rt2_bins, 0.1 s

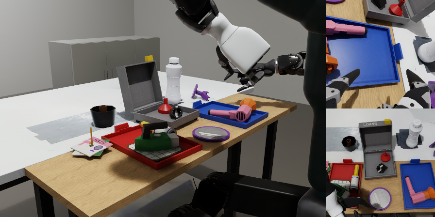R 438 -241 94, 37 68 -63, 90 -10 42, 65, tips 22 55 204, 19 137 201, 3 69 135, -20 76 137, -43 84 138. L 229 60 198, 24 -63 -74, -95 1 -32, 58, tips 5 76 186, 9 153 181, 20 97 133, 42 104 129, 65 111 125. Camera -164 746 349, 67 -68 -29, -72 -70 0

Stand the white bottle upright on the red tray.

0 138 129 130 133 132 124 64 128 128 128 128 128 128 128 128 128 128 128 128 128 128 128 128 128 128 128 128 128 75 128 128 128 128 128 128 128 128 128 128 128 128 128 128 128
